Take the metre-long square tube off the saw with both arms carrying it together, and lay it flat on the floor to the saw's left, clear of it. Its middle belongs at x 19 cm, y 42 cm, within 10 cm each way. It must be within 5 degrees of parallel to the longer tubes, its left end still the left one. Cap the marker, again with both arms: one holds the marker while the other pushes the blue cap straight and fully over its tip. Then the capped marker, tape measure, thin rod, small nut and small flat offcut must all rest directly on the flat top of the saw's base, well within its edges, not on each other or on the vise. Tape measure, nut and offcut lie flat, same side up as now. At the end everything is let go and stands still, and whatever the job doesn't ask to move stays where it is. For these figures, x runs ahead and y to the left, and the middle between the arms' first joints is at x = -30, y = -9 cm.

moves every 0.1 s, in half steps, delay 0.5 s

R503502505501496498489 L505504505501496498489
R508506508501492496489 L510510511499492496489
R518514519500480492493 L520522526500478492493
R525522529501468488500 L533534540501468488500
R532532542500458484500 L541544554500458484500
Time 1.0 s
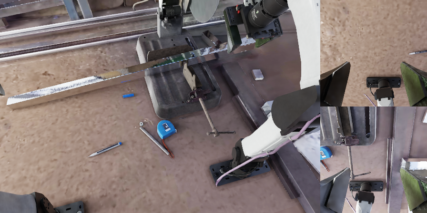C557 R561608376487589544596501527087 L387608329488588545597502524087

R533536546501448482500 L541548563503448482500
R534536550503442482500 L540550569503442482500
R534536550503440482500 L542552569505438483500
R521524537504452486500 L526534550505452489500
R519524536504452486500 L526532548505450489500
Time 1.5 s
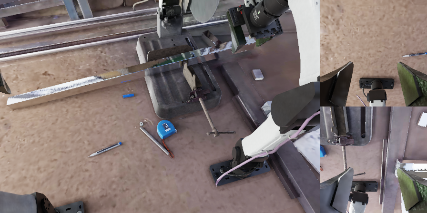C557 R564610379488589543593495535077 L392612333488589543594496533076

R521526537504448486500 L527534553505448489500
R517524529503460490500 L524530542505458491500
R522528535503456490500 L527540545503456490500
R523530539503450490500 L530542549503450488500
R531534546503444488500 L540548560505446489500
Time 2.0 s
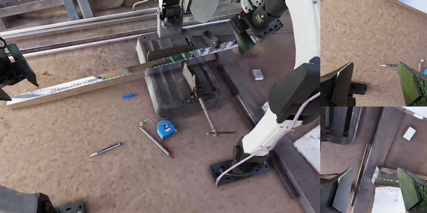C557 R571615387487591540579485559077 L400621344486591539581488558076

R532538550504442486500 L545556566504442486500
R527534553506438485500 L545556566506438487500
R521530555508436486500 L543554565507436487500
R510518542506452491500 L526534544506452493500
R504516547506452491500 L525534546508452494500
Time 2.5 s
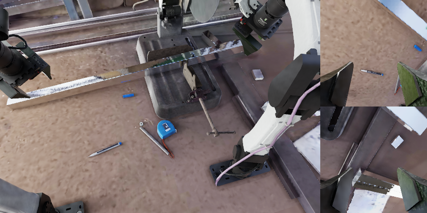C557 R576620394485592537561479576077 L408628353483591537562481576076

R501514552508450492500 L526536550508448494500
R498518564511444490500 L534550561508444492500
R497524567509440490500 L536556566509440490500
R495524565509442490500 L526550565512440493500
R495518559511446490500 L519536561514444493500
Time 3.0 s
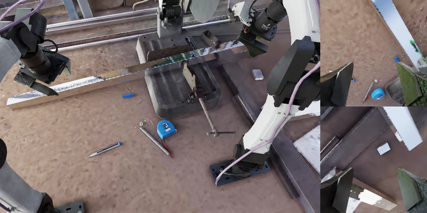C557 R581628401484593532534475590077 L416638363480592532536476590076

R492512547510454492500 L513526553514452495500
R489506541509460496500 L509520546513460497500
R490504537509466498500 L507518537510468501500
R490506530506470500500 L506514531508474502500
R489506526504474501500 L507512527506478502500
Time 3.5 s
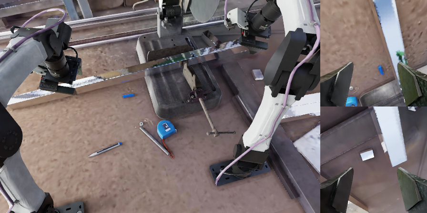C557 R581634412482594529504471596077 L424651372476593526504474596076

R490504522504478501500 L506510524506480502500
R489502518503482503500 L503506519505484503500
R488502513501482502500 L504508518503486503500
R490502516501484502500 L504508518503486503500
R490504516501484502500 L504508518503488503500
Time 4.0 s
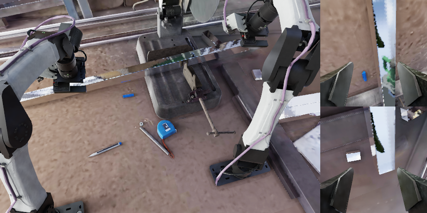C557 R581636417481594529486468594077 L426656378474593526485470594076

R489504510499486504500 L503506513503490505500
R488502505499490504500 L502502509501494504500
R487500503498492506500 L500498506500496506500
R488500499498492506500 L500498506500498506500
R488500499498494506500 L500498506500498506500
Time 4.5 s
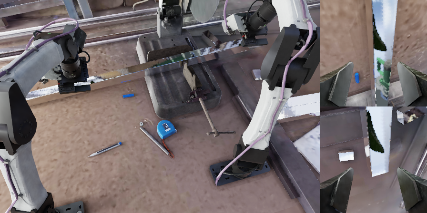C557 R581637420481594529478467592077 L426659381473593525477468592076

R488500499498494506500 L501498504498498506500
R490502499498494506500
R492502498
R495504495 L496502493
R498504493 L496504491
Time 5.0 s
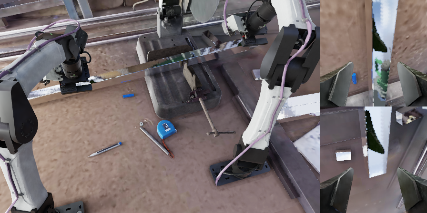C557 R581637421480593530476466591077 L427659382472593526475467591076

R500502494 L498504493
R502502494 L500502494
L499502496
hold
hold
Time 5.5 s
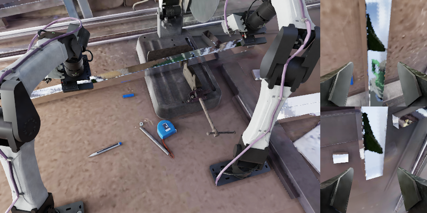C557 R580637422477593530474465590077 L427658383470592527475466591076

hold
R500506500 L499504502
R499510502 L497508503
R497524505 L494522509
R494538507 L489534511
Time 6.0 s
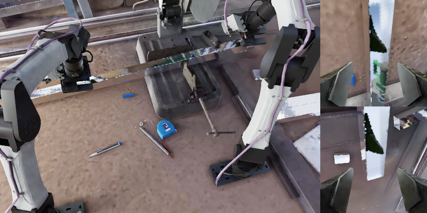C557 R580637421477593529474466590077 L427659382470592525476467591076

R489550510 L485546517
R489546518 L485550517
R491536525507502498500 L481552516
R491522525509502498500 L482542512
R488520522507502498500 L483536510
R487522519507502498500 L485532509
R485524517 L486534507
R486524515 L484536506
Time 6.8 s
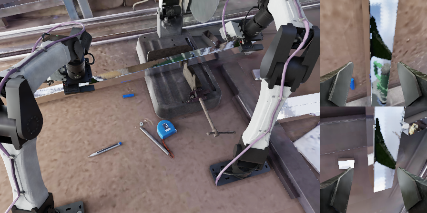C557 R579645420476594525474469592077 L426664384470592524475468591076

R490516516505504497500 L484534504
R490516514 L486532505
R490520514 L487532503
R489518510 L489528501
R491514510 L490526499
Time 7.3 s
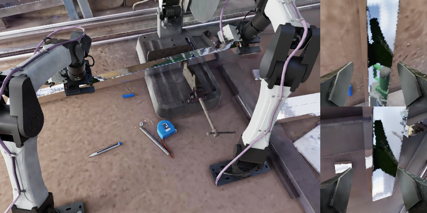C557 R579649422476593526474468591077 L425667385470592525475467591076

R494510509 L490522499
R494510509 L490520499
R494510507 L490520497
R494510507 L490520497
R495508505 L492518498
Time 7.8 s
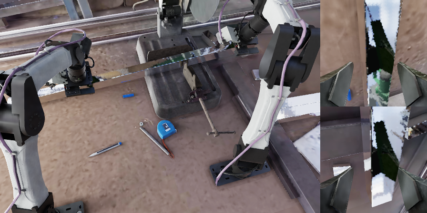C557 R578650423476593527474467591077 L424670386470592525475467591076

R499504504 L496510499
R503500503 L502504501
R506498502 L504500501
R504498499 L506498500
L504498499
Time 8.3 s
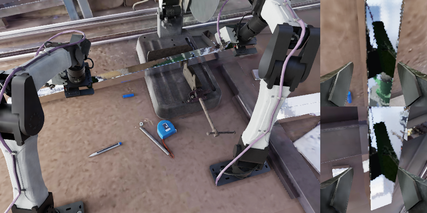C557 R577651423476593528474466591077 L423672386469592524475467591076

hold
hold
R500496500
R500496500
R500496500
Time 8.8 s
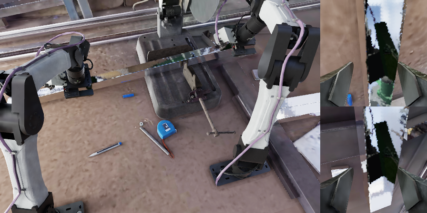C557 R577652424478593528475466591077 L423672386470592525476468592076

R500496500500500500460 L500498500502500501460
R500496500500500500460 L500498500502500501460
R500496500500500500460 L500496500502500501460
R502498494498500501460 L502498494498500499460
R501498496498500501460 L502498494498500499460
R501498496498500501460 L502498494498500499460
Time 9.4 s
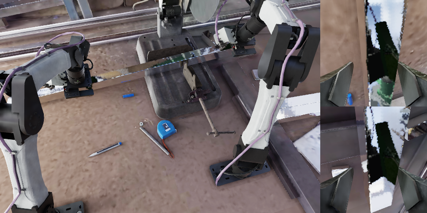C557 R577652424478593528475466591061 L423673386470592525476468592061

R502492494 L502488494
R502486494 L500478492
R503470490497500503490 L501452490497498503490
R503454488497500505490 L502424486
R503434488500498508490 L498392483498498508490
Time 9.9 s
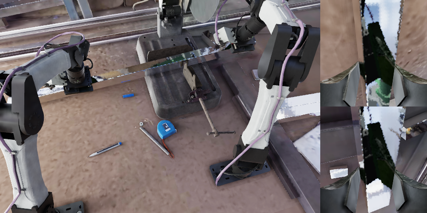C557 R577652425478593529475465590051 L423672387470592527476466591051

R503418497506498510490 L499360496504498509490
R505410503510500511460 L499332510513498512460
R506430500508500510460 L495354519520498511460
R505434497507500512460 L493352517519498513461
R498440499507498512460 L493358511517498513461
R497432505509496515460 L491342510519496513461
R494436509511496513490 L491356512521496514490
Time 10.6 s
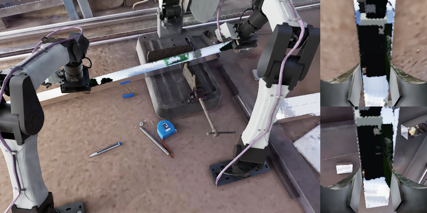C557 R577644422476594524475470592042 L423664382470594516477476594040

R494448509511496513490 L491376510522496512490
R492470508510496511490 L492408508520496510490
R493480513508494508490 L494428509518496509490
R492482516510494509490 L494434513521496508490
R492478521514496508490 L495434519523496508490
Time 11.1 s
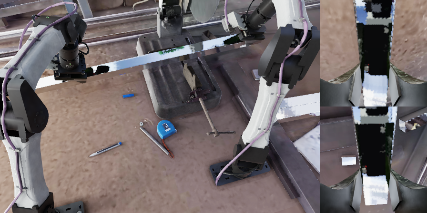C557 R579634419474594523478471593041 L424648382467593516479476595040

R493474519516496508490 L494432521525496509490
R492472521517496507490 L494430521525496507490
R493472517515496506490 L494436521525498507490
R493474517513496506490 L494446521521498506490
R494478515512498503490 L495456517520498503490
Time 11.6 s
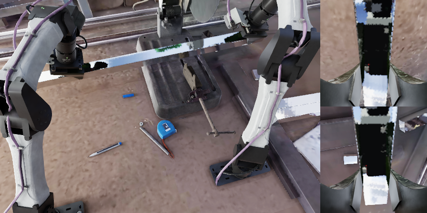C557 R579634418473594520478473594041 L424645380466593514479478595040

R493484511510498503490 L494462513516498502490
R495494505 L494474507510498501490
R496496501 L495476505510498501490
R496496499 L495478503508498500490
R496496499 L495478503508498500490
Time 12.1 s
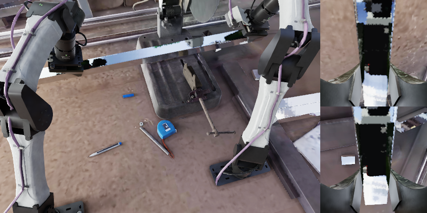C557 R579631420470592524478468592041 L423640382463591518479473594040

R499498496 L498482501506500500490
R502498494 L499488502
R504500493 L501494502
R506502491 L503498503
R506504491 L503500503
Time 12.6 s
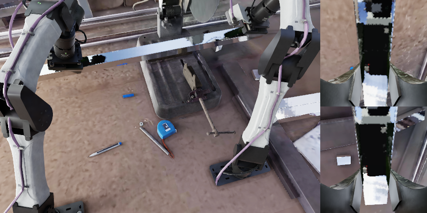C557 R578631421469591526478466591041 L423639382462590521479470593040

R508506494495502497490 L503502503
R506506493495502497490 L503504503
R508506494 L505504503
R507504496 L505502503
R507504496 L505502503
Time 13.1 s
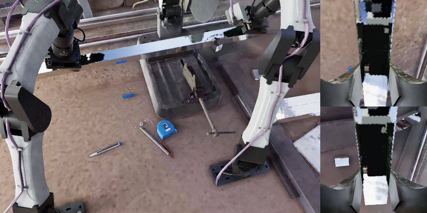C557 R578630421467590528478464591041 L422637382461589522479468592040

R505504495 L505502503
R505504497 L505502503
R505504497 L505502503
R505504497 L505502503
R504506501 L503502503
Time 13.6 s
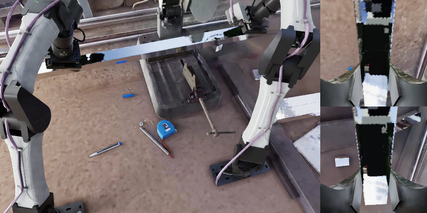C557 R578630421468591528478465591041 L422637382461589522479468592040

R502506501 L503502503
R501506502 L503502503
R499508504
R499508504
R493504496 L493494496
R485498488 L484486490
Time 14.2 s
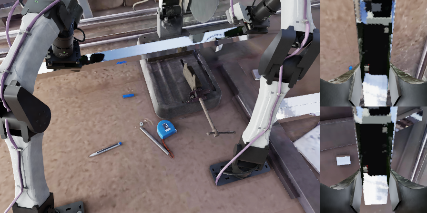C557 R578629420469591527478466591040 L423637382462590522479468593040

R463490469 L464474474499500502490
R441480451501500502490 L440460459
R436464452505500503490 L438456461503500503490
R427450456512502503490 L429454465507500504490
R424454459512502503490 L427462470510500503490
R419468456510502503490 L421474471506500502490
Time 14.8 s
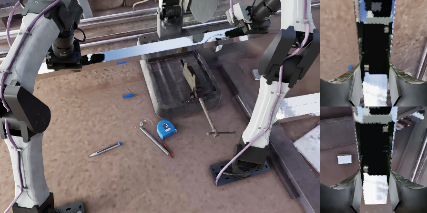C557 R578631419470592525478468592040 L423638382463590522480469593040

R440480470508502502490 L441486482
R439482473508502502490 L440490486
R434482474508502500490 L437494489
R420482464508502500490 L424496484504502501490
R437482473508502502490 L439494488
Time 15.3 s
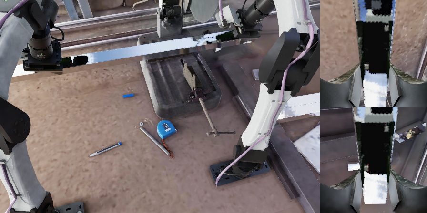C557 R565627409469592524479469593040 L409630372462590522481469593040

R436482475510502503490 L437492487506500502490
R434484476512502501490 L434494491508500502490
R419488468510504501490 L423502488506502500490
R434490476510502503490 L438502492
R433490480510502503490 L438502494
